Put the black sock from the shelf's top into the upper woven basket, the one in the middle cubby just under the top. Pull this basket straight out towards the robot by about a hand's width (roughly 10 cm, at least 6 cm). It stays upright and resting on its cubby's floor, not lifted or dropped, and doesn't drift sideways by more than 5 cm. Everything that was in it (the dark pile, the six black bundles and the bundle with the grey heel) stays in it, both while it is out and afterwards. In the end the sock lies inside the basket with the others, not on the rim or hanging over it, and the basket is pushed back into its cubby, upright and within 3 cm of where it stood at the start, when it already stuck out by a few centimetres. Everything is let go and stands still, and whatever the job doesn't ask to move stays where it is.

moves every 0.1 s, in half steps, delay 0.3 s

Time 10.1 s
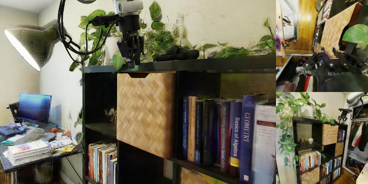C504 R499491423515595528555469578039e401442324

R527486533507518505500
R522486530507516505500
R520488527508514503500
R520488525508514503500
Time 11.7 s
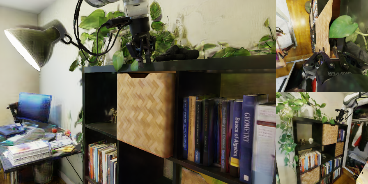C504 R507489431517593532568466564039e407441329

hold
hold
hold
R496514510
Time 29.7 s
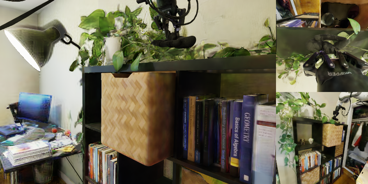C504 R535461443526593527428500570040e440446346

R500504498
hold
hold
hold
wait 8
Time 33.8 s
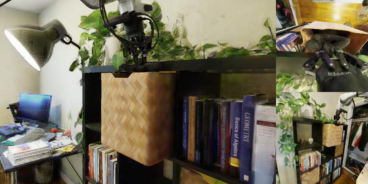C504 R502490439519597517426502567040e416440333

R476562525501510506490
R468560535501518506490
R459560552501524506490
R459562564499526504490
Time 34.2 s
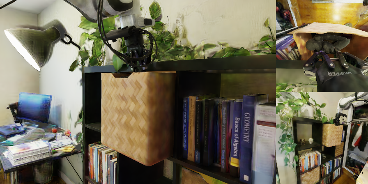C504 R501503439518597516428501570040e416440334

R468560562499524504490
R477558555499520504490
R489552541499514504490
R499548530501508504490
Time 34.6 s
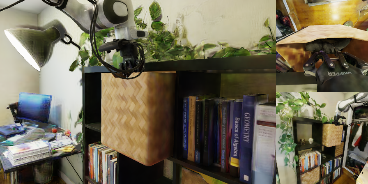C504 R495512445518598513437501577040e417441335

R502544523
R503540519
R503524517
R501510516
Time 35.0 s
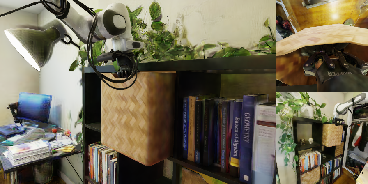C504 R493520448517598512441501581040e419441338

R501500516500500500529
R501496516500500500529
R501496516500500500529
R499496518502500500521
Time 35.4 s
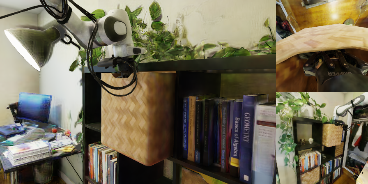C504 R493524448517598512441501581044e420441339

R501496516502500500512
R502496514
R505496509
R505496507
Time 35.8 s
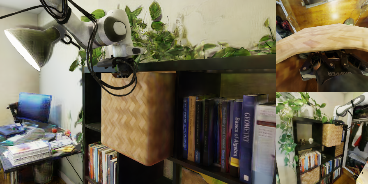C504 R493524449518598512441500581070e421441339

R506496503
hold
hold
R499500496
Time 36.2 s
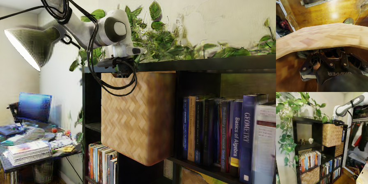C504 R494524450517598513441500581070e422441339

R497500495
R497480491
R496462485
R496428477
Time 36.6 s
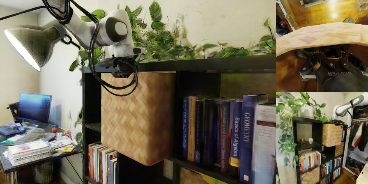C504 R494523451517598513441500581070e422441340

R494400471
R490380464500496502500
R486372461500492502500
R481376456502480502500
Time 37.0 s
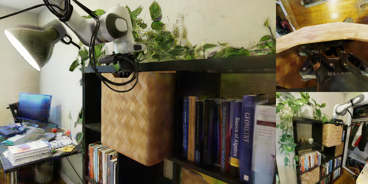C504 R495515449518598512443501582070e420441338

R477382456502472502500
R476406460504470503500
R477428466504472503500
R479460478502478502500
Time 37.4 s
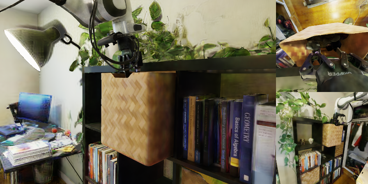C504 R495498444519597513439502579070e417441335

R481482489501484504500
R483496495501488504500
R484502498501492506500
R486502498501492504500
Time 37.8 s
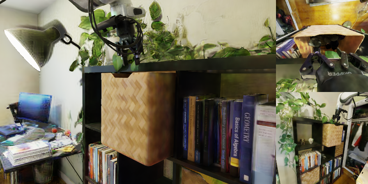C504 R493489440519597515432502573070e414440332

R486500498501492504500
R490500496501494504500
R493500495
R497500493
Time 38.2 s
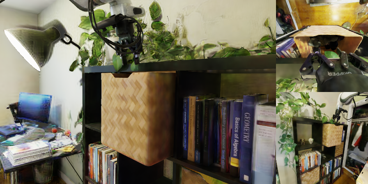C504 R492489441517597515430501572070e414440332

R499498496
R499500496
hold
hold
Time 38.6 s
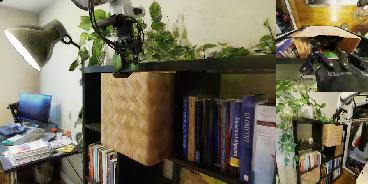C504 R492489440515597516429499571070e414440331

R500504498
R500504498
hold
hold
hold
